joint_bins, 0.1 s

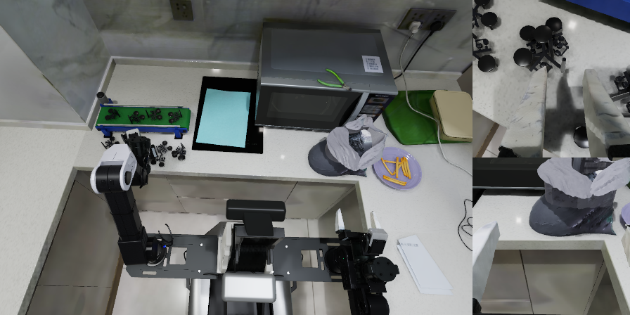R joints 1 0 -1 3 -3 2, 117 -329 193, 100 -3 -3, -3 -100 -3, 101. L joints 6 119 -28 -51 13 -10, 385 428 78, 74 34 -58, 39 -92 -5, 28. Camera -105 49 970, 46 0 -89, 3 -100 2

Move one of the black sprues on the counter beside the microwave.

128 128 128 128 128 128 255 129 131 127 127 128 128 68
